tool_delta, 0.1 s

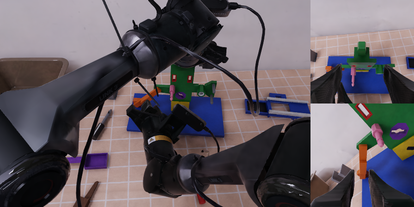R -23 470 426, -15 24 96, 71 70 -6, 19. L 56 342 450, 7 76 65, 99 0 -10, 65. Camera 543, -2 73 68, 100 3 0

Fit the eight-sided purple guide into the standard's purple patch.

R503501499500501500499 L497496498502499499499
